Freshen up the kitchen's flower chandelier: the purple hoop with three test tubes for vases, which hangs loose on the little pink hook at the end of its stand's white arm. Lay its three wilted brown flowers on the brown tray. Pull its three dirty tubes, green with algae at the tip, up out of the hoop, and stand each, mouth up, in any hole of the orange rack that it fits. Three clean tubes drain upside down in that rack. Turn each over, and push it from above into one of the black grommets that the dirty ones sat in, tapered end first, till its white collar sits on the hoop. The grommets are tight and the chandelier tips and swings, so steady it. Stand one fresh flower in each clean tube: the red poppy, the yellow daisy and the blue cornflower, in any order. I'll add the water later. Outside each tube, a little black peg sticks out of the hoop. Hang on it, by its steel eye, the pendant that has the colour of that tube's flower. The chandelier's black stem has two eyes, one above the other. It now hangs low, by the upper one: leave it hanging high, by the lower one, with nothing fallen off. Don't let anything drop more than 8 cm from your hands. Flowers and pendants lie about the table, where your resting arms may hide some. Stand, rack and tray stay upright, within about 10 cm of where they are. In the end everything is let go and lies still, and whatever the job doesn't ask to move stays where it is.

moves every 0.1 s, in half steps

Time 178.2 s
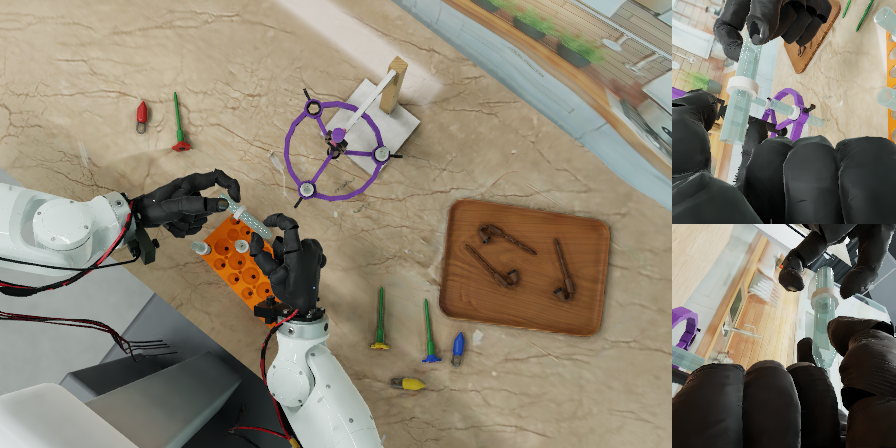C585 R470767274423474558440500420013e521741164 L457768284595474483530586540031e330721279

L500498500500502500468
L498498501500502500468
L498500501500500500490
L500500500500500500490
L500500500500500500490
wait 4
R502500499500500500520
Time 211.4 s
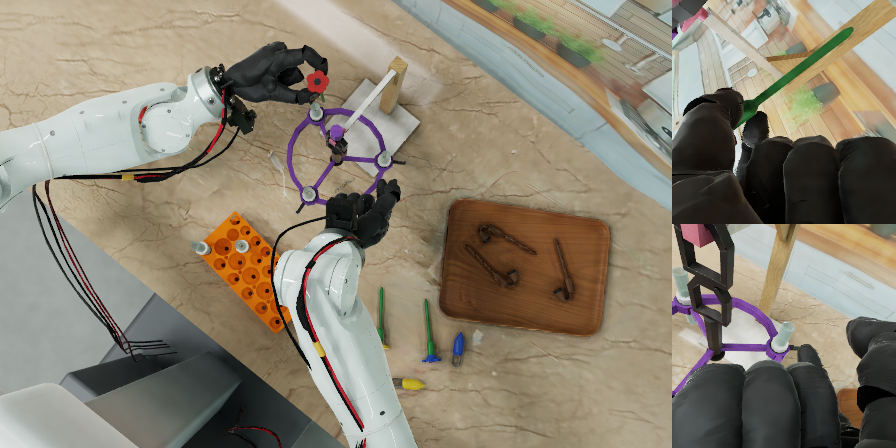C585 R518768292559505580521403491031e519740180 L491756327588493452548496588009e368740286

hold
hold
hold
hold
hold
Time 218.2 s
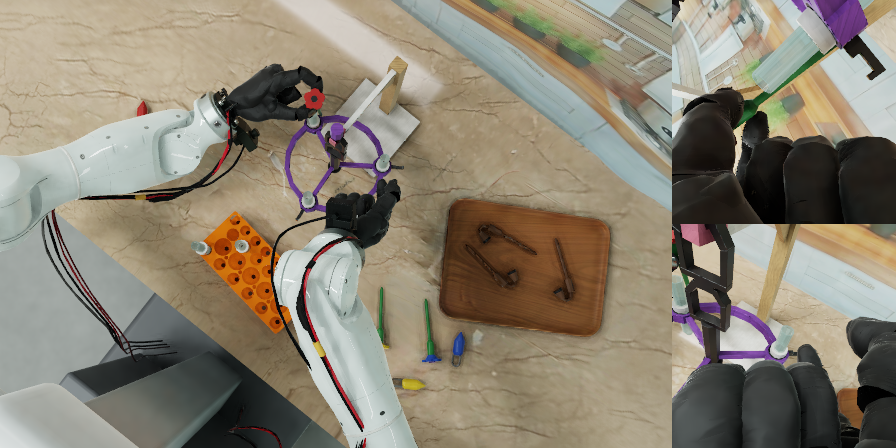C585 R518768292559505580521403491031e519740180 L490776326591492459541496591009e376748280

L500470500
L499458502
L499452504
L499452502
L499452502
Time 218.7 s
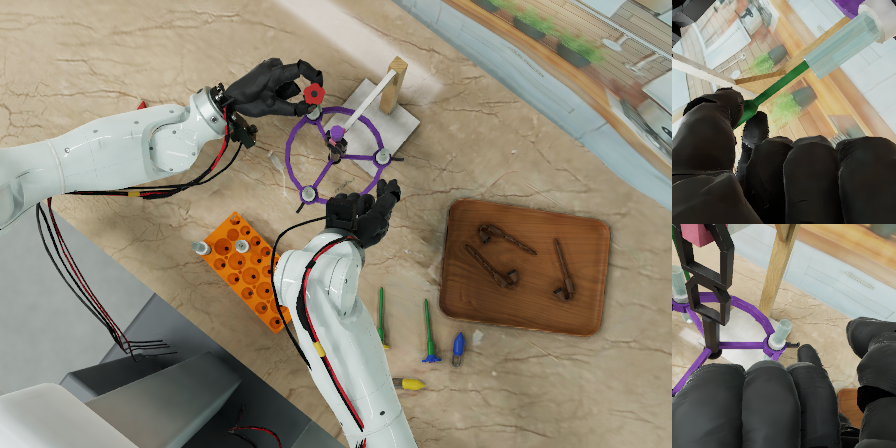C585 R518768292559505580521403491031e519740180 L490767326591492459541496591009e371745283

L499452504
L499452504
L499452502
L499454502
L499470502
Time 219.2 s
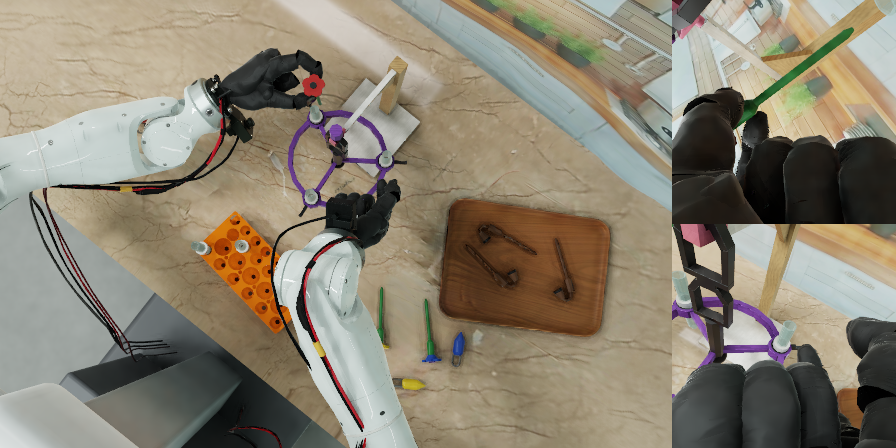C585 R518768292559505580521403491031e519740180 L490757326591492459541496591009e366742285

L499486502
L499496502
L499496502
L499496502
hold
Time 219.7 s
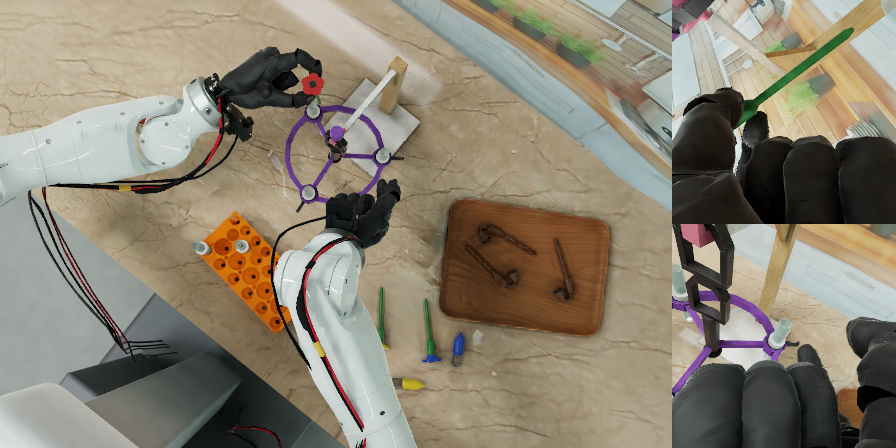C585 R518768292559505580521403491031e519740180 L489756326591492459541496591009e366741285

hold
hold
hold
hold
hold
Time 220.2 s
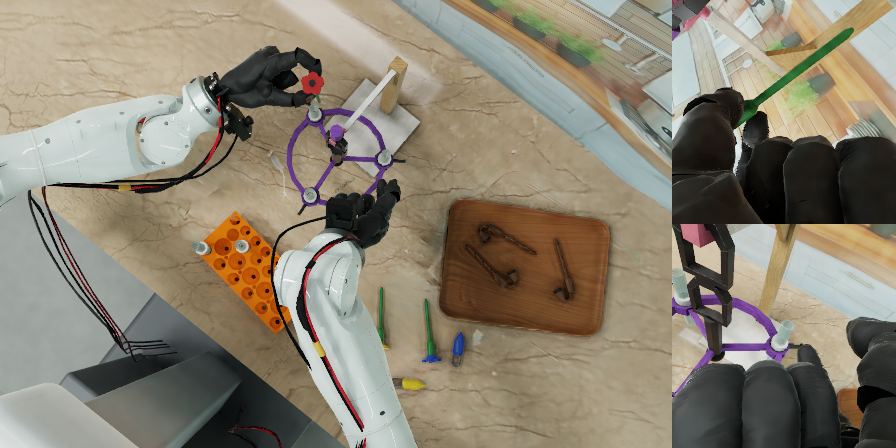C585 R518768292559505580521403491031e519740180 L489756326591492459541496591009e366741285

hold
hold
hold
hold
hold
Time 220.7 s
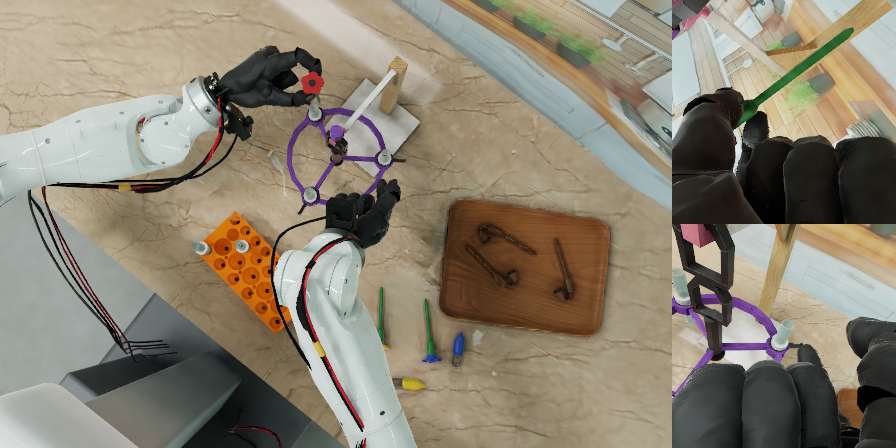C585 R518768292559505580521403491031e519740180 L489756326591492459541496591009e366741285

hold
hold
hold
hold
hold
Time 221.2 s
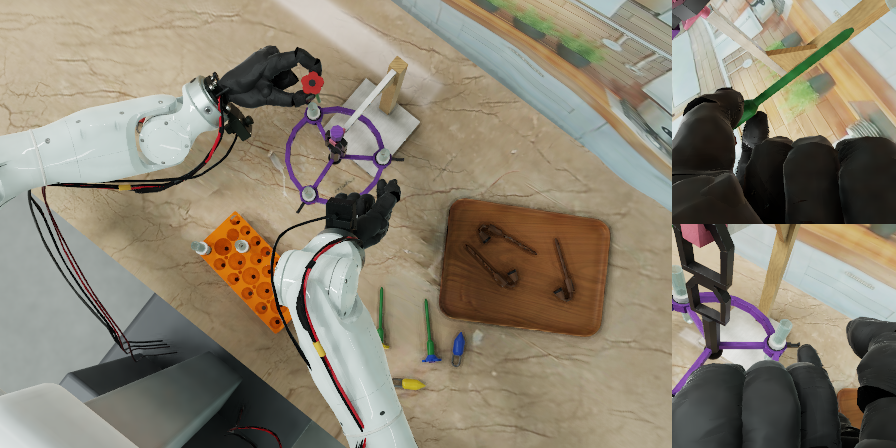C585 R518768292559505580521403491031e519740180 L489756326591492459541496591009e366741285

hold
hold
hold
hold
hold
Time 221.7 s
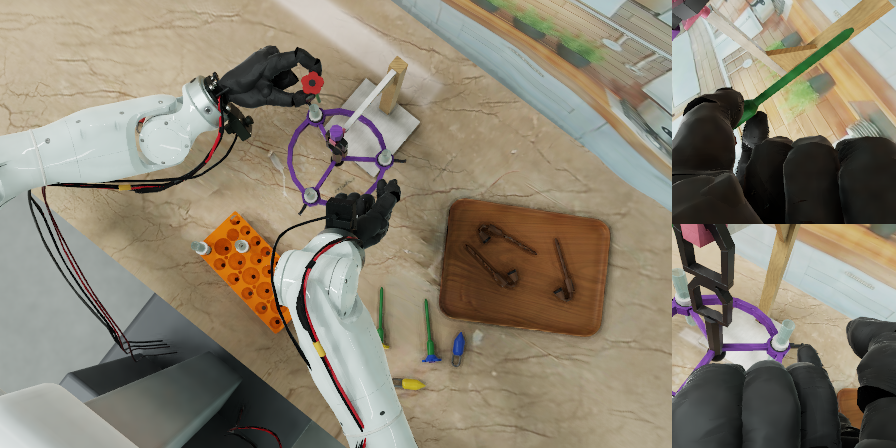C585 R518768292559505580521403491031e519740180 L489756326591492459541496591009e366741285

hold
hold
hold
hold
hold
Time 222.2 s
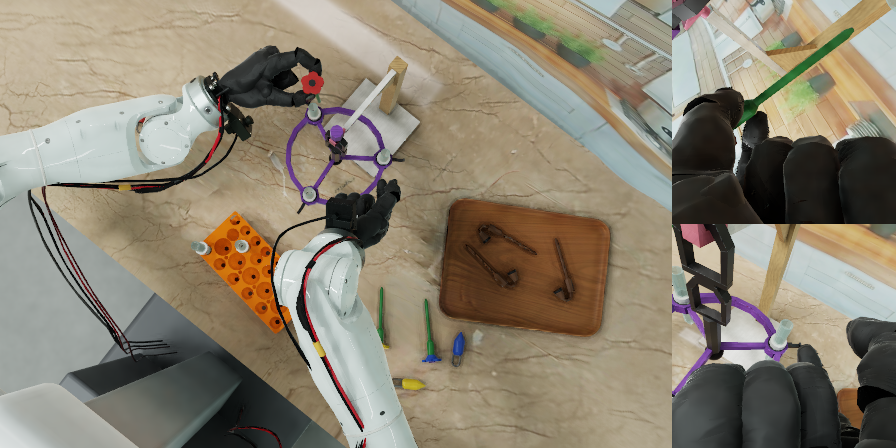C585 R518768292559505580521403491031e519740180 L489756326591492459541496591009e366741285

hold
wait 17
L498512499498496501493
L495522497498492499493
L496528495
L500528494
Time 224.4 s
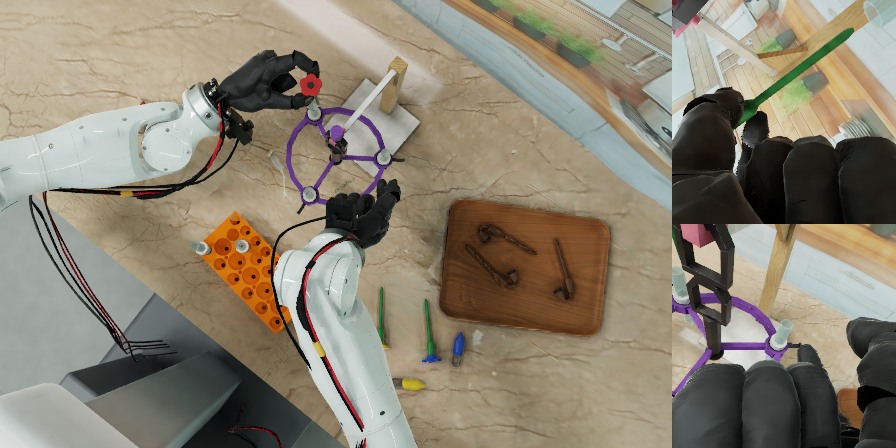C585 R518768292559505580521403491031e519740180 L489759326592491462538496593009e366743284

L501524498
L501524498
L499530498
L499536498
L501544498
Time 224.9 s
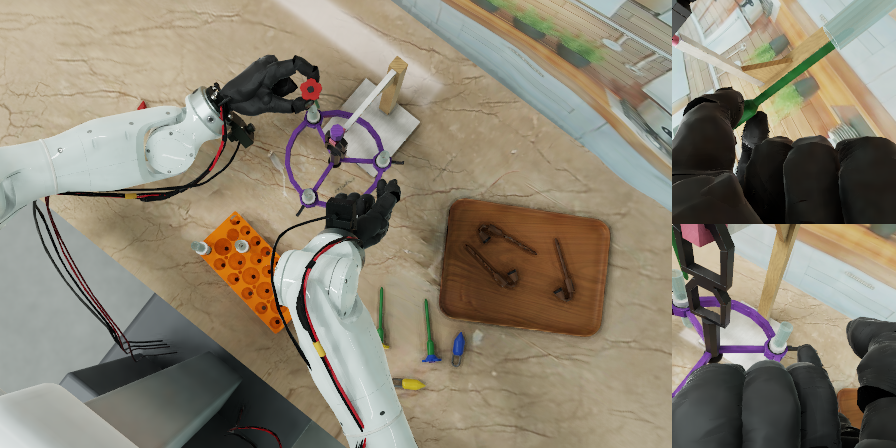C585 R518768292559505580521403491031e519740180 L488766327592491462538496592009e369745283

L501544496
L501538496
L501524498
L501520498
L501520496
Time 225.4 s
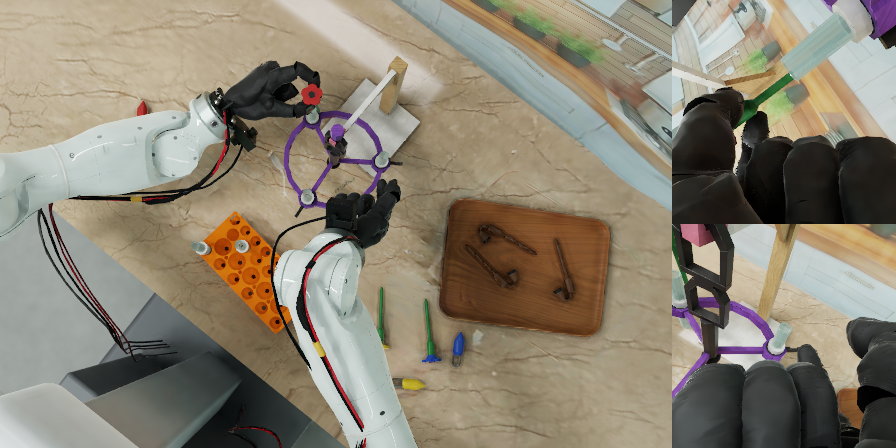C585 R518768292559505580521403491031e519740180 L489772327592491462538496593009e372747281

L501522496
L501520496
L499522498
L499520498
L501516496
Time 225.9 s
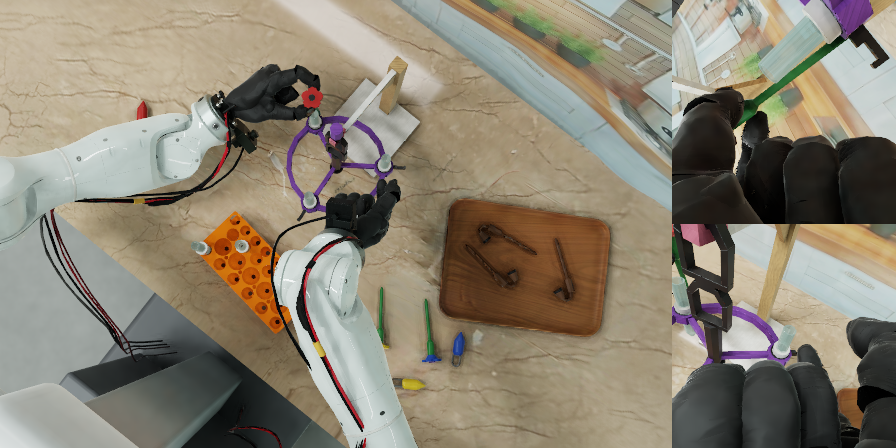C585 R518768292559505580521403491031e519740180 L489776327592491462538496593009e375748280

L501510496
L501506496
L499504496
L501504496
L501504496
L501504496
L499504498
L499504498
L499502498
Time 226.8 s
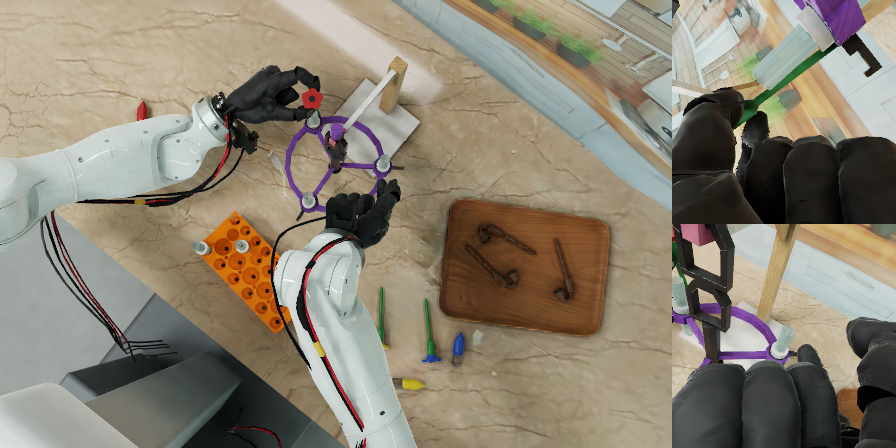C585 R518768292559505580521403491031e519740180 L489777326592491462538496593009e375748280

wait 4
L499486498
L500470500
L500458500
L499454502
L499454502
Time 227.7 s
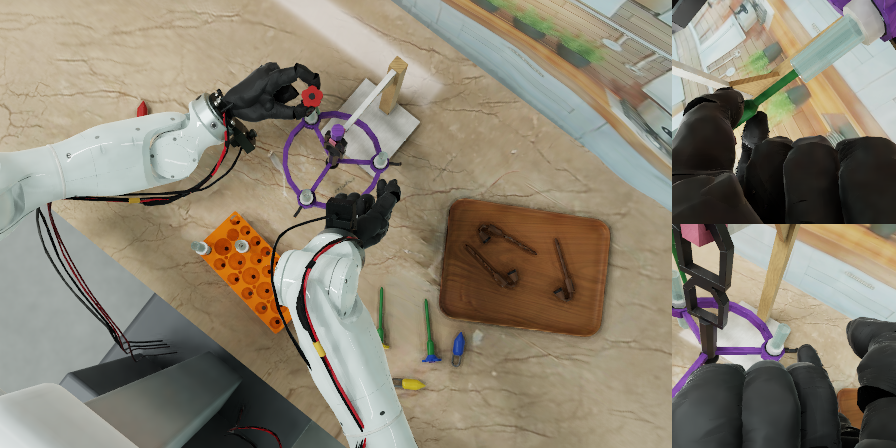C585 R518768292559505580521403491031e519740180 L489770326592492462538497593009e370746282

L499454502
L501452502
L499452504
L499452504
L499452502
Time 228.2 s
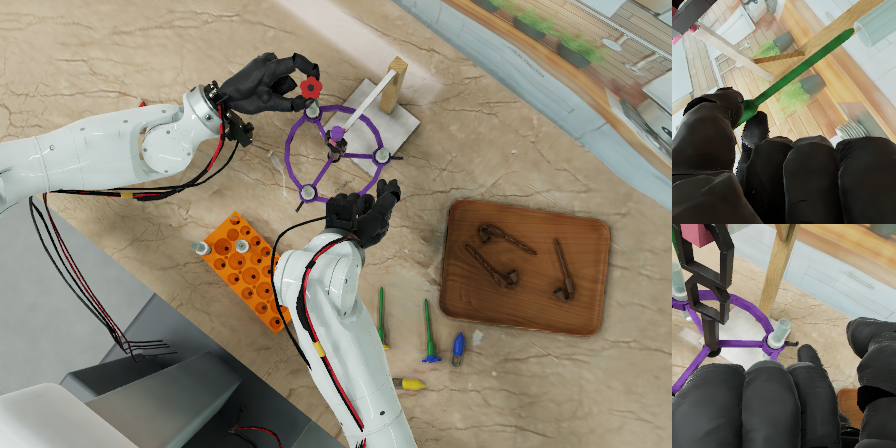C585 R518768292559505580521403491031e519740180 L489759326592492462538497593009e366743284

L501470502
L501486502
hold
hold
hold
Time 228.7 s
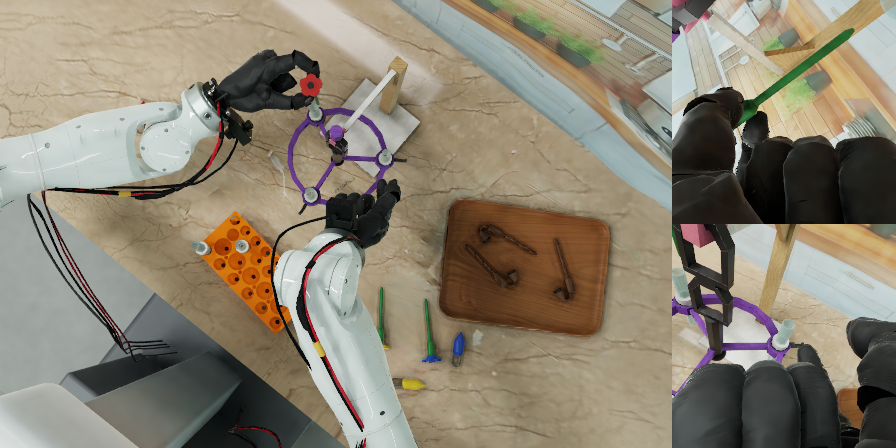C585 R518768292559505580521403491031e519740180 L489757326592491462538496592009e365742284

hold
hold
hold
hold
hold
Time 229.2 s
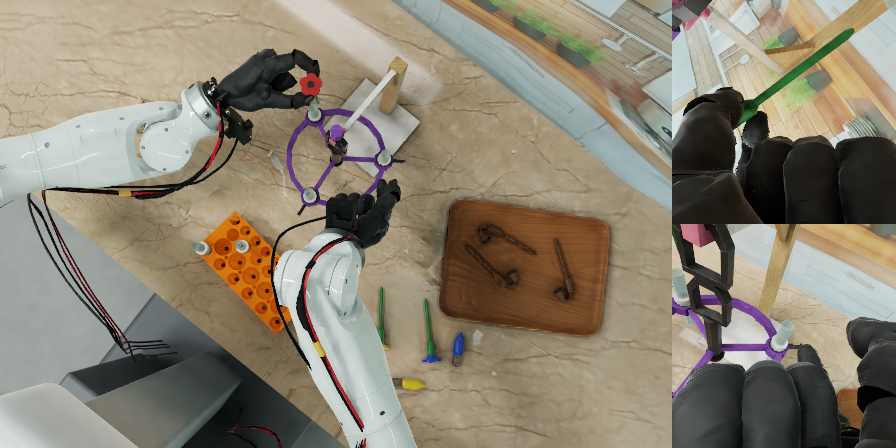C585 R518768292559505580521403491031e519740180 L489756326592491462538496592009e365742285

hold
hold
hold
hold
hold
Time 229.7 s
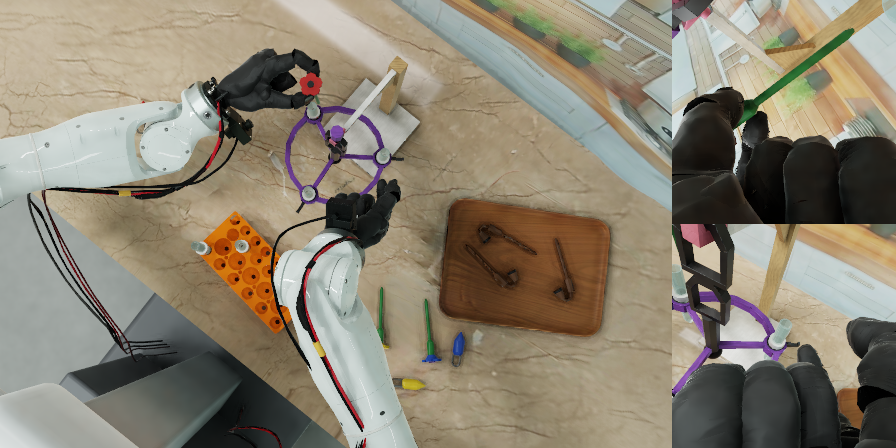C585 R518768292559505580521403491031e519740180 L489756326592491462538496592009e365742285

hold
hold
hold
hold
hold
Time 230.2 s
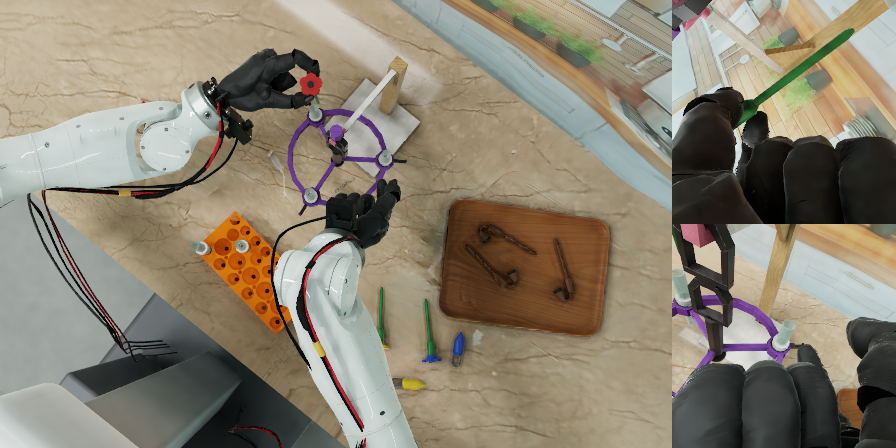C585 R518768292559505580521403491031e519740180 L489756326592491462538496592009e365742285

hold
hold
hold
hold
hold
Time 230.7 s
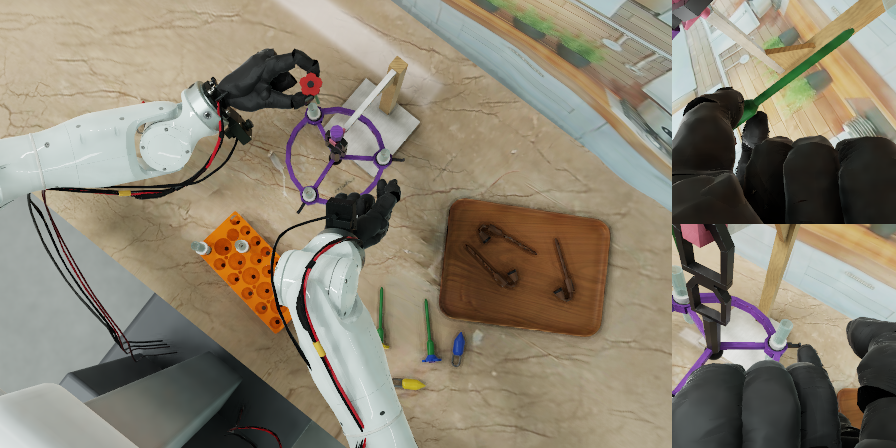C585 R518768292559505580521403491031e519740180 L489756326592491462538496592009e365742285

hold
hold
hold
hold
hold
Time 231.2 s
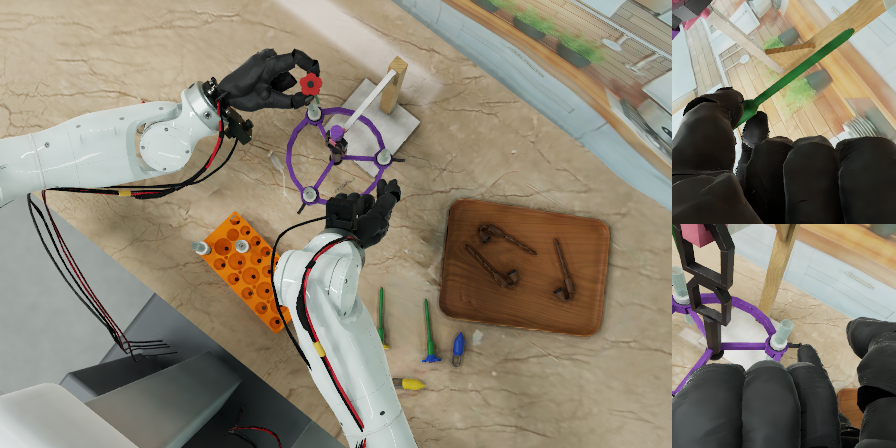C585 R518768292559505580521403491031e519740180 L489756326592491462538496592009e365741285

hold
hold
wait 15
L498508501497500505494
L498514501496498509494
L498516501498498507494
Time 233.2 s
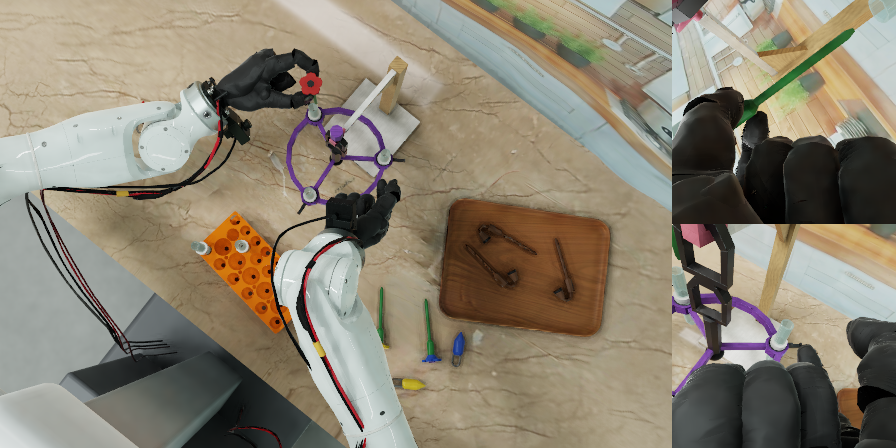C585 R518768292559505580521403491031e519740180 L488758326593494463537499593009e364741285

L499518498
L499522498
L501524496
L501522496
L499522498
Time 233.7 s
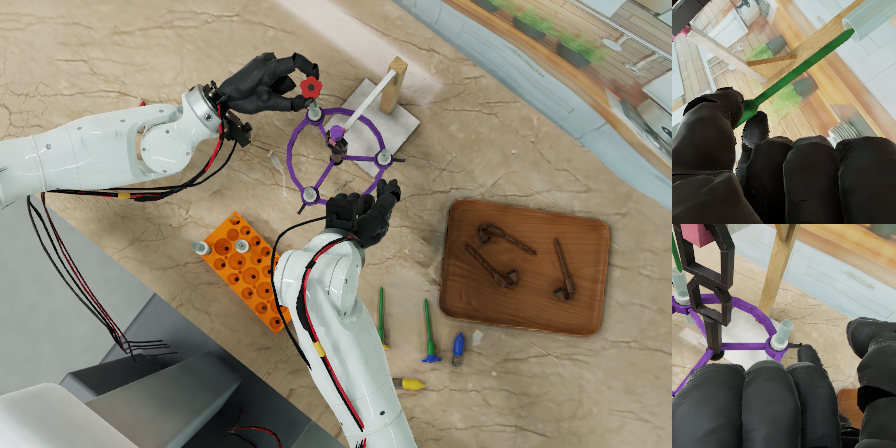C585 R518768292559505580521403491031e519740180 L488762326593494463537500593009e365742284

L499530498
L499540498
L501544498
L501542498
L501534496
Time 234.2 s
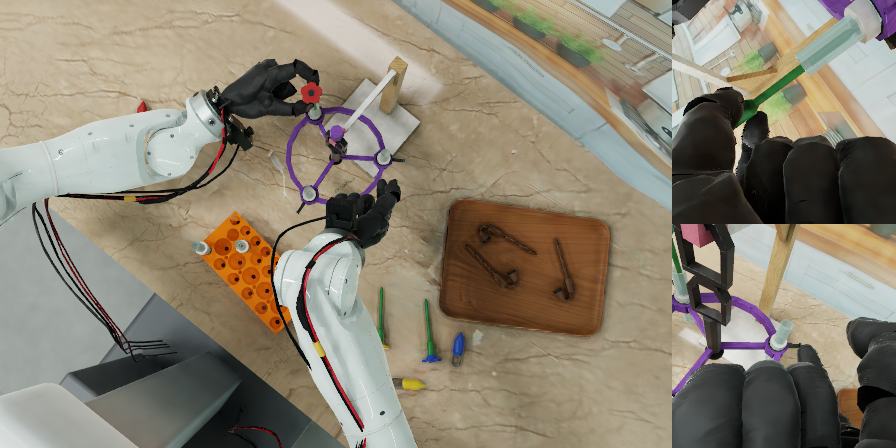C585 R518768292559505580521403491031e519740180 L488770327593494463537500593009e369745282

L501522496
L501518498
L501518498
L501520498
L499520496
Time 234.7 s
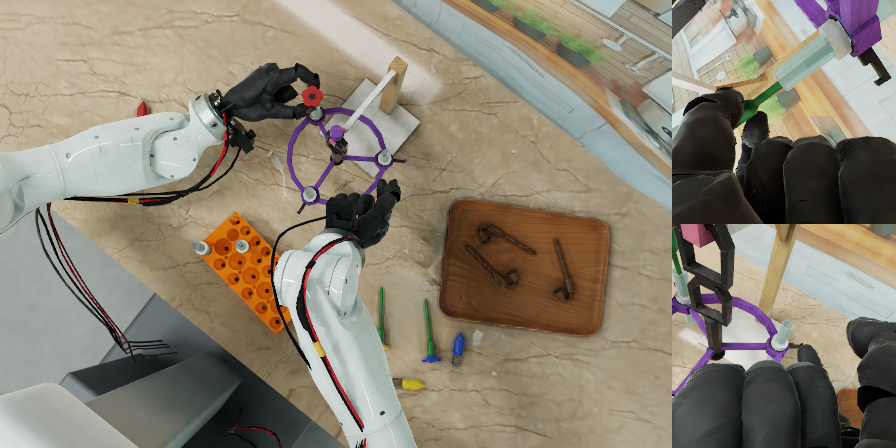C585 R518768292559505580521403491031e519740180 L488774326593494463537500593009e371747281

L499520496
L501520498
L501512498
L501506498
L499504496
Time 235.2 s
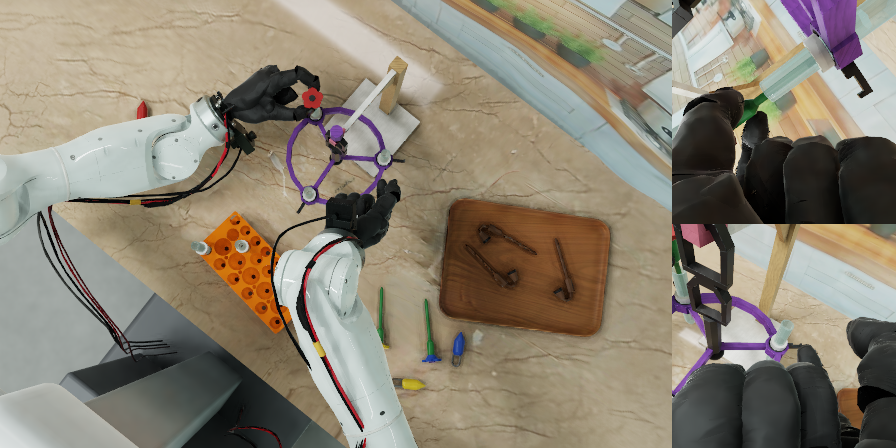C585 R518768292559505580521403491031e519740180 L488777326593495463537500593009e372747281

L499504496
L499504496
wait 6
L502500499500500500522
L500500500500500500522
L500500500500500500513
hold
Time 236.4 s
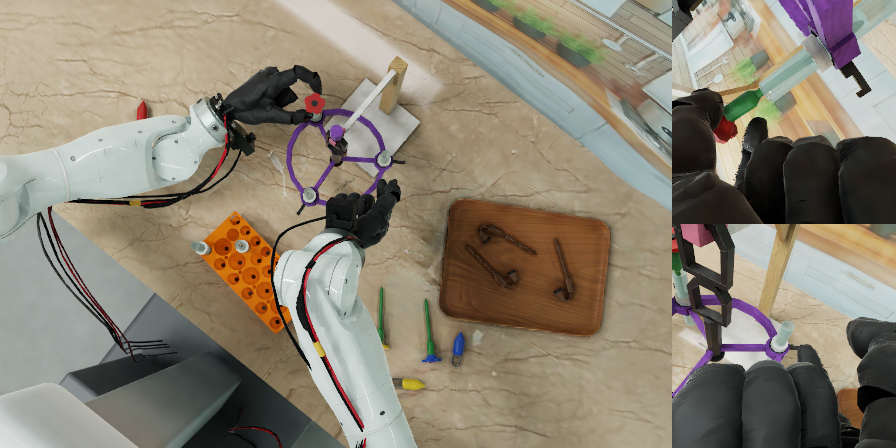C585 R518768292559505580521403491031e519740180 L488777326593495463537500593026e372748280

hold
hold
hold
R501502496502494491500 L485500506
R500506492503490482500 L468502513
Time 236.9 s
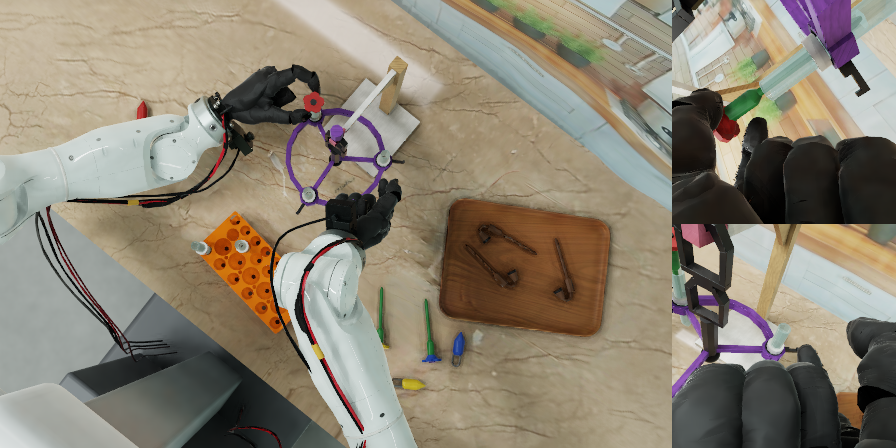C585 R518768291558501582517402490031e519740178 L487777327593494463537500593026e371747280

R496512487502488479500 L451506518
R494514487502486479500 L444506516498502501500
R496514485503484476500e516486475 L461508480501504502500
R496514485503484474500e516484475 L482510447502506506500
R499510488502490479500 L496508445499506504500
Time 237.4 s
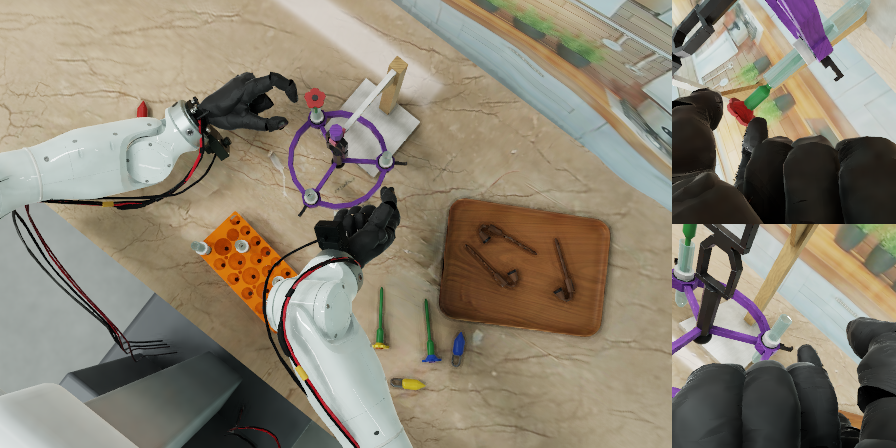C585 R518770289546487588497401487031e522738173 L478779322592496460540500592026e362746280

R497510488503490480500 L497506447501506502500
R495510489503486476500 L500508435503506503500
R495512489501488481500 L502510443501506504500
R494514487502488479500 L500508450
R494510487504484472500 L496508451501504502500e481508485
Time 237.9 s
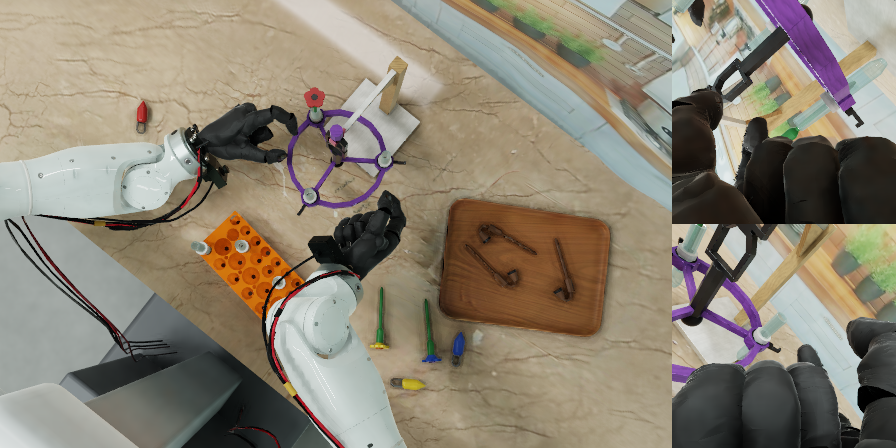C585 R517771287532475591477404481031e523737169 L478780308590499456544499590026e358746279

R493520483504484470500 L498506463
R496518485503484468500 L497502490
R496520485503484468500
R497518484503486468500
R497518484503486468500
